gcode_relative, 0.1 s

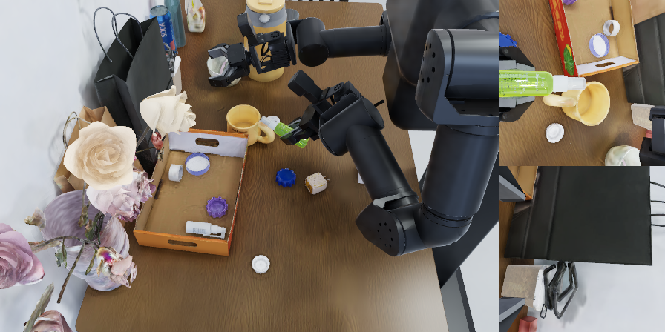R 471 -242 168, 96 12 -25, 13 -99 2, 107. L 232 -69 108, 62 -20 -76, -31 -95 0, 31. Camera 275 698 950, 5 -61 -79, -100 -7 -1

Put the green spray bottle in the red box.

T2 G91 G1 X14.9 Y-0.2 Z2.9 A-0.6 B-1.8 C0.7 S12.1
